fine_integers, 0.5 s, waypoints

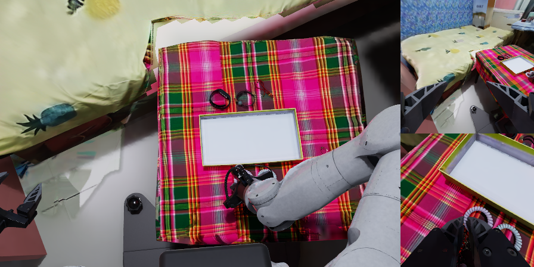R 248 -107 22, 35 19 -92, 50 -87 1, 8. L 256 403 261, 75 -33 -57, -38 -92 3, 79. Camera 86 14 1169, 27 -2 -96, -8 -100 0
24848,-10687,2243,-28811,-7727,-6054,763,25625,40323,26106,25663,-4900,13338,7880

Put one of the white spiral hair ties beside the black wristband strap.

28721,-9386,8205,-28525,-8125,-6030,0,25626,40323,26106,25662,-4900,13338,7880
